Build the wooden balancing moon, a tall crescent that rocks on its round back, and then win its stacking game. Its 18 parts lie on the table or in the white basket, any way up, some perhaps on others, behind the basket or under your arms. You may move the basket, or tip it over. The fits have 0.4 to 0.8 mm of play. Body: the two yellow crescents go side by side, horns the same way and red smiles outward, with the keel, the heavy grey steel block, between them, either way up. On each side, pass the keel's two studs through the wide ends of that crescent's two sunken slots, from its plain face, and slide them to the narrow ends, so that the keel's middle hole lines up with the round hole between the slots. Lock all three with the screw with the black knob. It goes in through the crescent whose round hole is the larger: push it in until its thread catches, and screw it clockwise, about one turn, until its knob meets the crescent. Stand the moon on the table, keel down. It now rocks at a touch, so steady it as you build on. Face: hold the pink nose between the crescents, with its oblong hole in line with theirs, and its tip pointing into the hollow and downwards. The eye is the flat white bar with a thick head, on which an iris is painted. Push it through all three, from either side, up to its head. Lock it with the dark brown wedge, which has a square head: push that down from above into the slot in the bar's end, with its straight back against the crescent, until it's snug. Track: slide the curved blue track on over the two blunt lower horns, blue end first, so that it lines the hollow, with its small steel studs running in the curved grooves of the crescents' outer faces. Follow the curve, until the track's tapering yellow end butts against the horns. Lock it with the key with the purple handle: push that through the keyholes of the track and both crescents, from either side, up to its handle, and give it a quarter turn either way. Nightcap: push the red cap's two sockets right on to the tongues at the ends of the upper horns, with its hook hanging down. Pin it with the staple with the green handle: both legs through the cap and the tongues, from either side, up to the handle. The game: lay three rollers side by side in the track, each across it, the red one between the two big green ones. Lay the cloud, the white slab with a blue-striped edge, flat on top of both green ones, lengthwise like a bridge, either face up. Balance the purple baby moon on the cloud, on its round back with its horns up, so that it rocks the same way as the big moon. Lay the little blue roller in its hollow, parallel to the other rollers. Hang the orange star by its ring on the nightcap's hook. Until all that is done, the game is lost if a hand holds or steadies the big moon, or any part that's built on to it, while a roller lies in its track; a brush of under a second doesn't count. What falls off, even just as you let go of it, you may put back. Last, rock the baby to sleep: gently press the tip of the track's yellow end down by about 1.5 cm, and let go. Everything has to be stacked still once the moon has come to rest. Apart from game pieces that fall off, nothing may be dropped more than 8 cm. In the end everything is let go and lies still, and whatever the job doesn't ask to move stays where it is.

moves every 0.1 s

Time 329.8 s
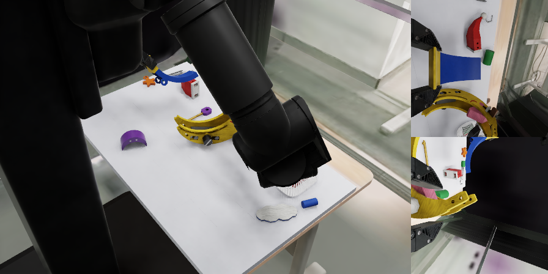C543 R531683493481518597594476523058e528618374 L461684522571570496540455420061e352591495

hold
hold
hold
R500500501500500500460
R500500500500500500460
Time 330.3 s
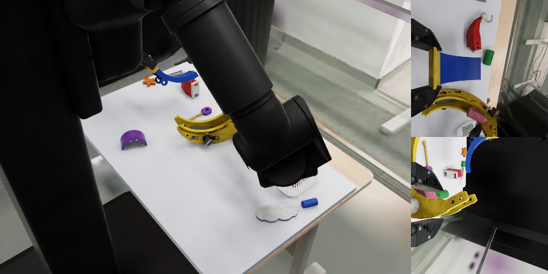C543 R531683493481518597594476523041e529618374 L461684522571570496540455420061e352591495

R500500500500500500460
R500500500500500500467
R500500500500500500467
R500500500500500500467
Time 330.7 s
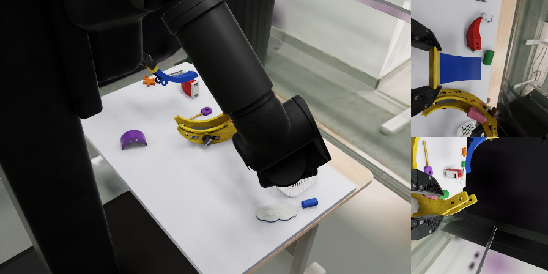C543 R531683493481518597594476523034e529618374 L461684522571570496540455420061e352591495

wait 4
R495498499501500497490
R491496498502499494490
R492496497502499495490
R496498498
